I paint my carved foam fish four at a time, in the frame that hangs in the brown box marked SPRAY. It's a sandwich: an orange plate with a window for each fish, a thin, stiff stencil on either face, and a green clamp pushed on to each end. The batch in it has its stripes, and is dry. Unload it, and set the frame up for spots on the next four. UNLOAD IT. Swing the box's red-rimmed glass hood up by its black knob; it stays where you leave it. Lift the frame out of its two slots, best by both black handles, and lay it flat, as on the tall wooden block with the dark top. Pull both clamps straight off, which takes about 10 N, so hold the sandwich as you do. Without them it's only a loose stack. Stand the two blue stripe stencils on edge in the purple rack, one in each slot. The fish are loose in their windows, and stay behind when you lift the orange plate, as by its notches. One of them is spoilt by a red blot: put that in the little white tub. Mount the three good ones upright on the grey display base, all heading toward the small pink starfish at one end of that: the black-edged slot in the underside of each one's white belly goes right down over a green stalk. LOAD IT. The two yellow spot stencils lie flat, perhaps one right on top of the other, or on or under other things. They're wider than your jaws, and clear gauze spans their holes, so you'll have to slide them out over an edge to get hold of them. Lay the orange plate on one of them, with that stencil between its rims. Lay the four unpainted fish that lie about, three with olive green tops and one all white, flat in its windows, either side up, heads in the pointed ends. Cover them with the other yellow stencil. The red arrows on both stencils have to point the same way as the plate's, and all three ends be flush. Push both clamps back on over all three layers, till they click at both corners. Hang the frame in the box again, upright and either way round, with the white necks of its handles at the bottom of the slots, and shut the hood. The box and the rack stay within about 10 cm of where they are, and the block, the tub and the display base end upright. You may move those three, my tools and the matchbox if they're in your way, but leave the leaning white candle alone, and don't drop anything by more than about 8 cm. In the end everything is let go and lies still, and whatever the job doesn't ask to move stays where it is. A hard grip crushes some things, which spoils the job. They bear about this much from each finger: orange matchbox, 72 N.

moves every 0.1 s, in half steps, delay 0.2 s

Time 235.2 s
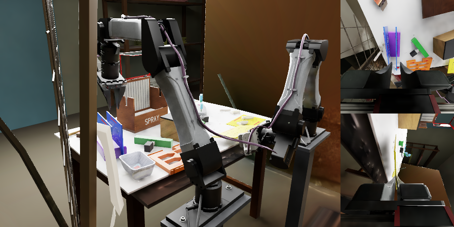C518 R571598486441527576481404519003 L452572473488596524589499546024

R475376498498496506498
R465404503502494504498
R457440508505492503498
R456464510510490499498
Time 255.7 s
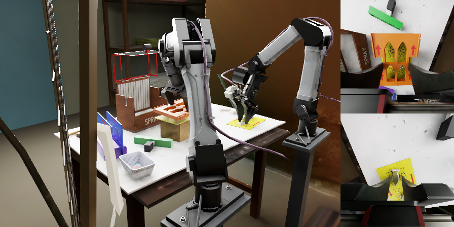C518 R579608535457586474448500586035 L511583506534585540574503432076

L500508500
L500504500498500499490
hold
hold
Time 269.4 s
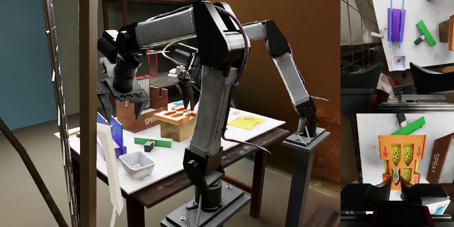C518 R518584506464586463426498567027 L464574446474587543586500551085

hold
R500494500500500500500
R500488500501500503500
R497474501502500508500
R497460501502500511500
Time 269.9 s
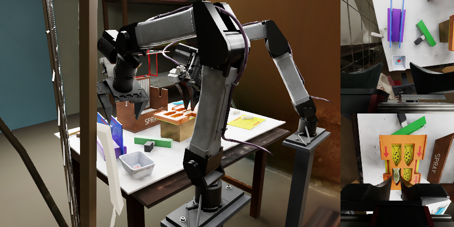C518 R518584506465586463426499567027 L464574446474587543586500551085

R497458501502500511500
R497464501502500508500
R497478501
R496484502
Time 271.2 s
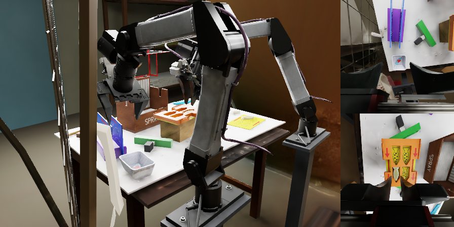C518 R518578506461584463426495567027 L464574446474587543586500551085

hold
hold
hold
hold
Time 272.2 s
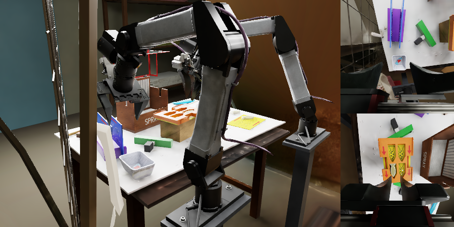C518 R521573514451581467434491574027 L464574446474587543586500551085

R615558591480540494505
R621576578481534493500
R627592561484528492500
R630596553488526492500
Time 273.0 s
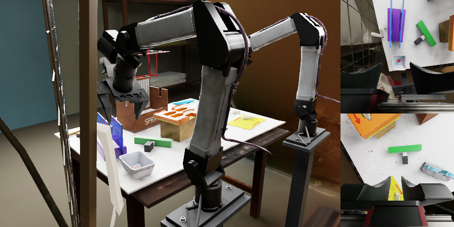C518 R559588542440578483473500596033 L464574446474587543586500551085

R632568550512530482500
R622564540513528480500
R589564521508518484500
R561564509503510485500
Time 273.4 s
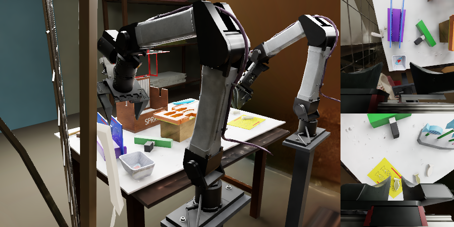C518 R578595551442581498491496599033 L464574446474587543586500551085

R537554495499504487500
R525542490497500491500
R521536490494500491500
R518532490495500492500
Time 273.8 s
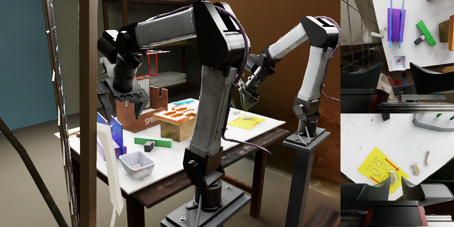C518 R585600554445583505497491600033 L464574446474587543586500551085

R516532489495500492500
R516532489494500491500
R515528491494500494500
R510520495496500495500
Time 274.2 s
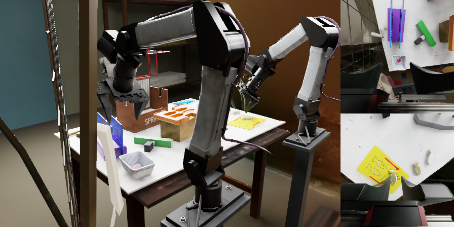C518 R586601554446584505497492600033 L464574446474587543586500551085

R506512494
R501506498
hold
hold
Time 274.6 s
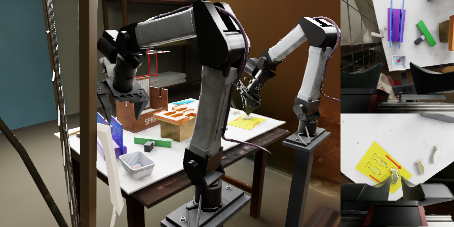C518 R587603553447585504497493600033 L464574446474587543586500551085

hold
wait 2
R502504501498496499505
R503508502497494498505
R503510502494494498500
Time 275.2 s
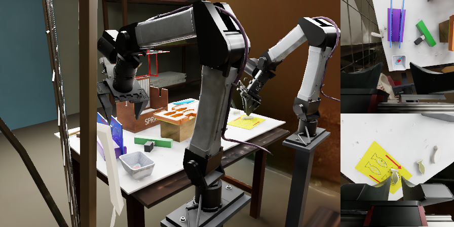C518 R587604553448585503496494600034 L464574446474587543586500551085

R502508504494494498500
R500506504496494500500
R495496508
R492494509498498503500
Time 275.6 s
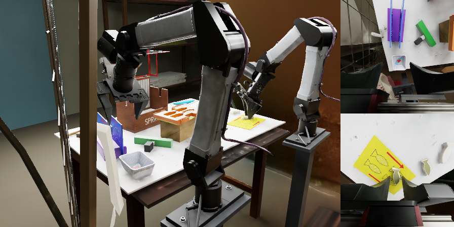C518 R589608552451587498493499600037 L464574446474587543586500551085

R492494509496500502500
R492494509
R493494507
R495494504
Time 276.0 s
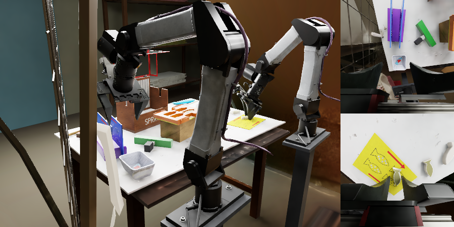C518 R589609552451587497492500600037 L464574446474587543586500551085

R497494505
R497494505
R495494504
R495494504
R497496505
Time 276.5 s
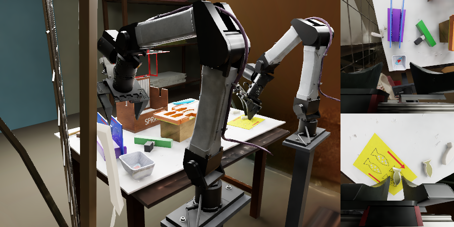C518 R589609552451587496493501600037 L464574446474587543586500551085

R497496505
R498496503
R498496503
R498496503
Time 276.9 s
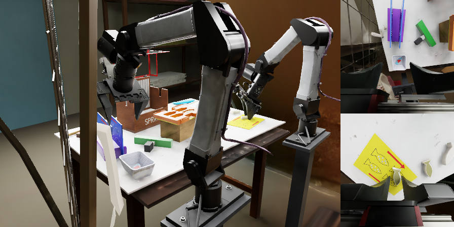C518 R589609552451587495493501600037 L464574446474587543586500551085

R498496503
R499496502
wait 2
R499498502502498501473
R499498502502498501473
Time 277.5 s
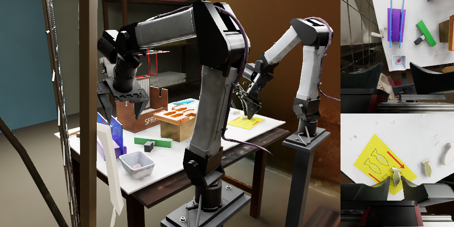C518 R589608552451587495493501600037 L464574446474587543586500551085

R499498502502500501484
R499498502502500501493
R500498500502500501493
R500498500502500501493
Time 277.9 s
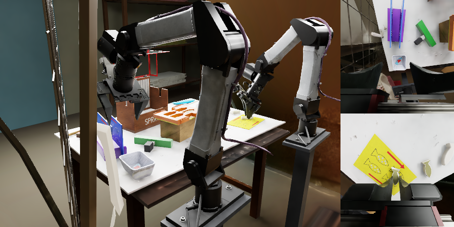C518 R589608552451587495492501600017 L464574446474587543586500551085

R498490503503500502490
R497482505507500504490
R495470508513500506490
R492462512516500508490
R472458503508496503490
R449458494498490499490
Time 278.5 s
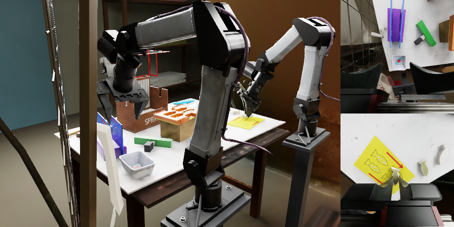C518 R588605553449586499492497600017 L464574446474587543586500551085

R416446479491484492490
R395440468486482489490
R382438457488482485490
R380436453491482485490
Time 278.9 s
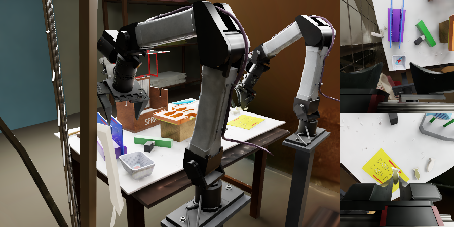C518 R576594551450586492482499598017 L464574446474587543586500551085

R378440450497478486490
R378444450501474487490
R377452444507470490490
R375456443512466493490
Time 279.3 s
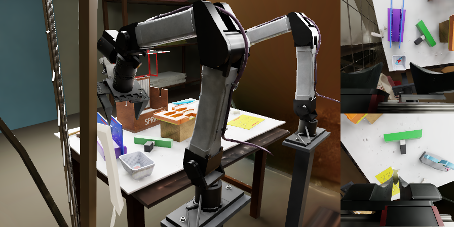C518 R555581543457588481465503594017 L464574446474587543586500551085

R378470431510464495490
R378480424511462498490
R383500412506460502490
R383514405501460506490
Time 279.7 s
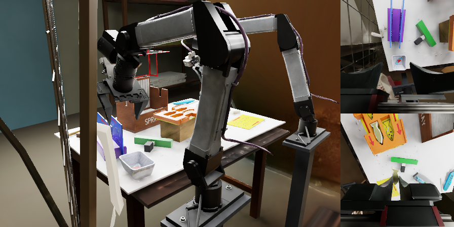C518 R533572531462589475445500584017 L464574446474587543586500551085

R402528408497464505490
R414536411493468507490
R449544436493478503490
R468548458496486502490
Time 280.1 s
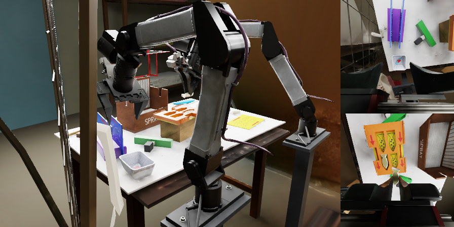C518 R517573519463587469431496573017 L464574446474587543586500551085

R485538479498492499490
R501538484497494493490
R505534484498496492490
R505536484497496491490
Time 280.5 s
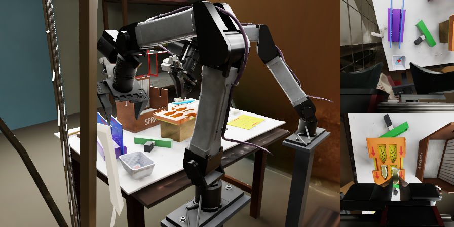C518 R510576514461585465427494568017 L464574446474587543586500551085

R505534484498496492490
R504534486498496492490
R503530488498498492490
R503520492499498494490
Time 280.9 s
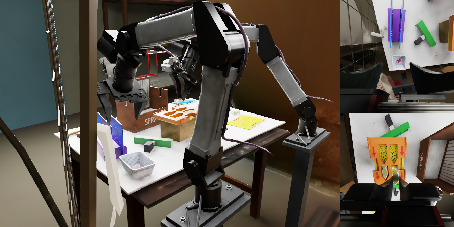C518 R511577513462585464426495567017 L464574446474587543586500551085

R502510497
hold
hold
hold
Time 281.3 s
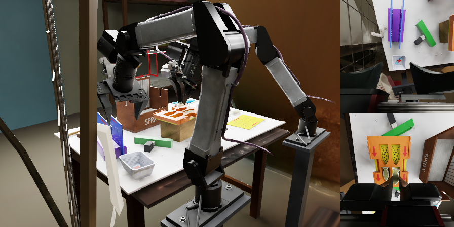C518 R511580512465586463425498567017 L464574446474587543586500551085

hold
R501500503502498501490
R501504506501496503490
R503510507501492503490
R505510508499492502504
R502502508501494503500
R500502507500496500490
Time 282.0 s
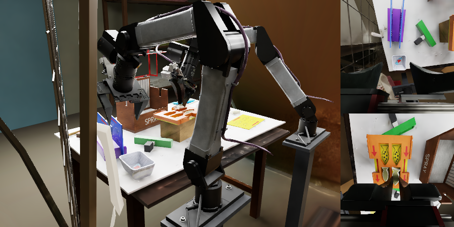C518 R511582512466586462423498564017 L464574446474587543586500551085

R500506507
R500504507500500500504
R500500507
R500498507500502500490
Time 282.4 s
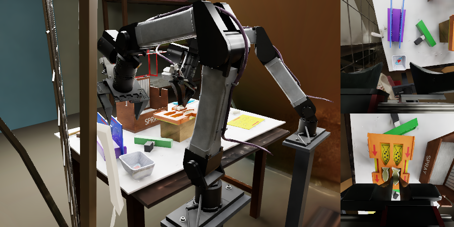C518 R511583512467586462422497562017 L464574446474587543586500551085

R500498507
R500498507500502500504
R500498507
R500498507500502500490
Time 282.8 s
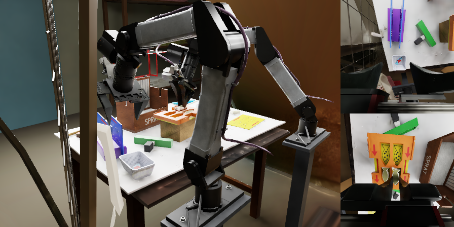C518 R511583512467586462422497562017 L464574446474587543586500551085

R500498507
R500498504500502500504
R500498504
R499498502500500500490
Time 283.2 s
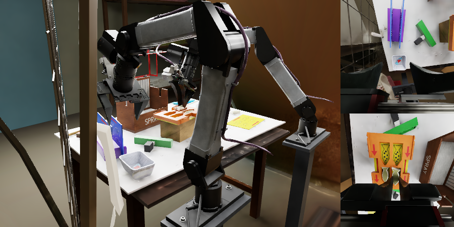C518 R511583512467586462422497562017 L464574446474587543586500551085

hold
R499498502500500500504
R497496501
R497494501501500503490
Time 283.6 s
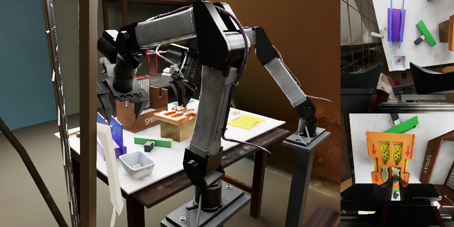C518 R512584512467586462422498562017 L464574446474587543586500551085

R497496501
R498496499499500502504
R498496499
R498498499500500500490
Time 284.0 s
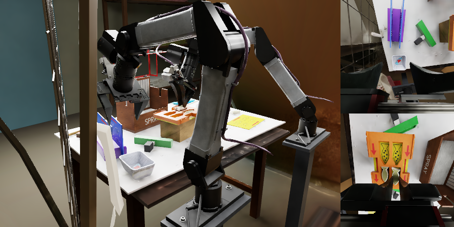C518 R512584512467586462422498562016 L464574446474587543586500551085

R500502500
R500502500500500500514
R500504500500500500514
R500504500500500500511
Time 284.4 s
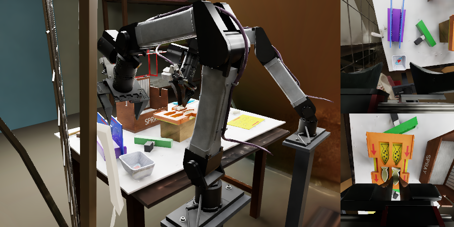C518 R511583512467586462422498562017 L464574446474587543586500551085

R500504500
R502504501
R502504501
R503498499
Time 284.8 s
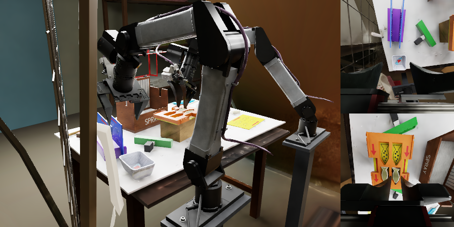C518 R511583513466586462422497562029 L464574446474587543586500551085

R503492499500500500500
R503478499502500504500
R503466499502500508500
R503460499502500508500
R504454498503500509500
R504454498503500509500
R504456498503500509500
R504460498502500508500
R504464498502500508500
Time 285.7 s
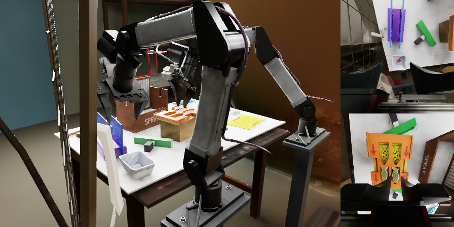C518 R511582513465586462422496563029 L464574446474587543586500551085

R504466498502500508500
R504466498502500508500
R504472498
R504490498
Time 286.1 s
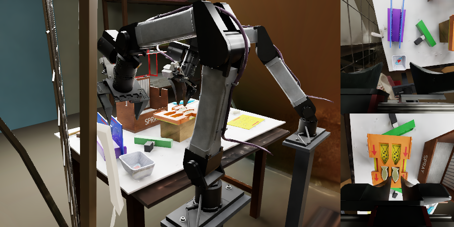C518 R511579513463585462422494563029 L464574446474587543586500551085

R504504498
R503510499
R501506498
R500506500
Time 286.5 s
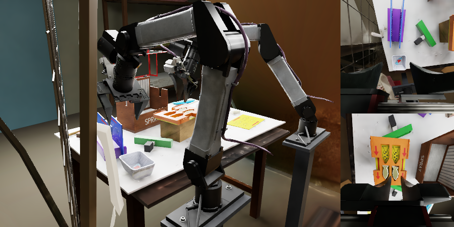C518 R511577513461584463422492562029 L464574446474587543586500551085

R500506500
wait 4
R511498512498504499500
R521492526498508499500
R546480554497516501500
R565460576498524503500
R592454597497532505500
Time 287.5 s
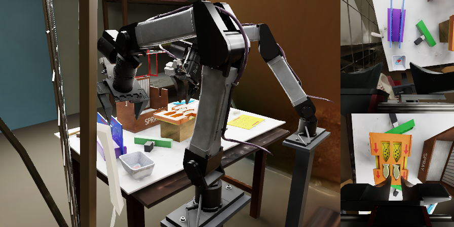C518 R515579516463585463424496565029 L464574446474587543586500551085

R607460607497536505500
R613490616498532503505
R608516620499528502505
R603542617503520499500
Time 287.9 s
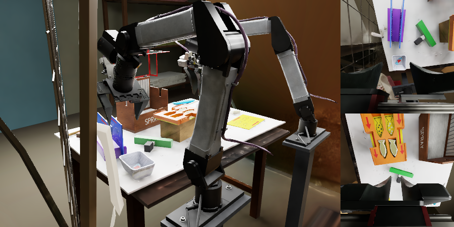C518 R532574534455584470440496580031 L464574446474587543586500551085

R602554616504514498500
R601560608507508497500
R603562607508504498500
R609570597508502498500
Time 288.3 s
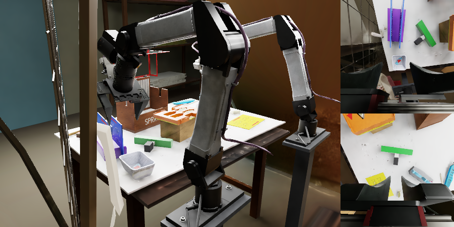C518 R551583555453585476452498588033 L464574446474587543586500551085

R615578591507502497500
R611578572505500496500
R600576555502498497500
R568570532499494497500
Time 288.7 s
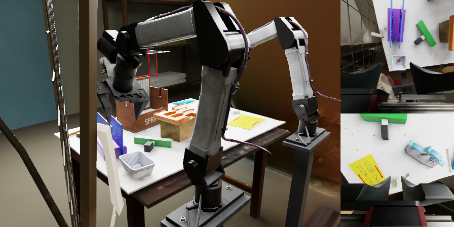C518 R571593571452586484459494591033 L464574446474587543586500551085

R540564516499494497500
R515546503498492499500
R507530497497494498500
R504520498
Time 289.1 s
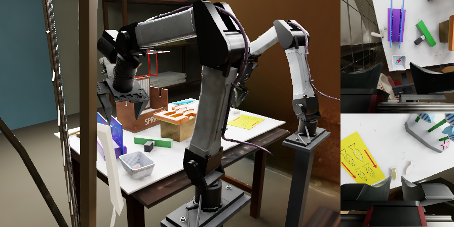C518 R580601575452587484458493590033 L464574446474587543586500551085

R503518499
R504518498
R504518498495500497500
R504514498
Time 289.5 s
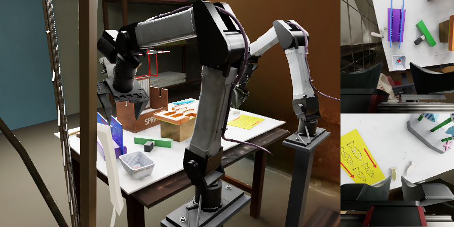C518 R580602575453587484456493590033 L464574446474587543586500551085

R503508499
hold
hold
hold
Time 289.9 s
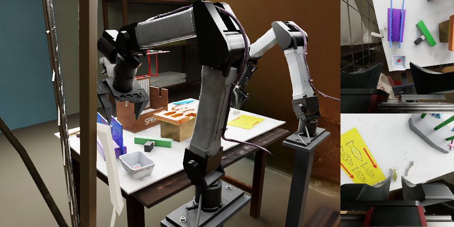C518 R580604575453587483456495590033 L464574446474587543586500551085

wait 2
R502504501498498499500
R502508501
R501512503497496498500
R501510503
R500508504498498499500
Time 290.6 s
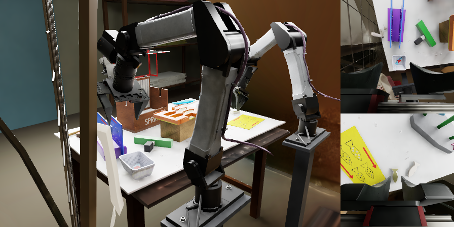C518 R580606575454587481456497590033 L464574446474587543586500551085

R497504508500498500500
R497504508498500499500
R497500508
R495494511
